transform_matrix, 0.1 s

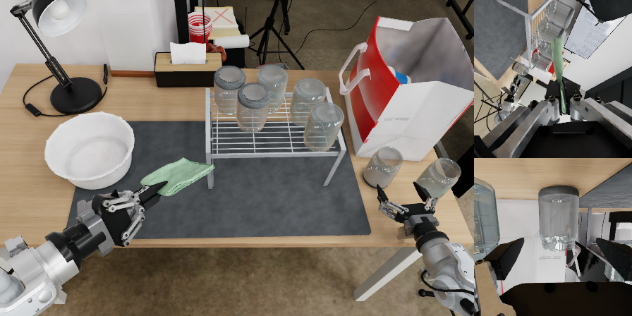R 619 -455 80, 98 6 -21, -6 100 1, 101. L 477 102 326, 69 -70 -16, 45 26 85, 6. Camera 153 14 857, 58 -6 -81, -5 -100 4
right matrix: -0.210 -0.064 0.976 0.619 -0.006 0.998 0.064 -0.455 -0.978 0.007 -0.210 0.080; gripper: 0.101
left matrix: 0.558 0.455 0.694 0.477 0.664 0.257 -0.702 0.102 -0.497 0.853 -0.159 0.326; gripper: 0.006

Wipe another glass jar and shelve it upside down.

right matrix: -0.210 -0.063 0.976 0.627 -0.007 0.998 0.063 -0.454 -0.978 0.006 -0.210 0.078
left matrix: 0.559 0.454 0.694 0.477 0.664 0.257 -0.702 0.102 -0.498 0.853 -0.158 0.326; gripper: 0.000
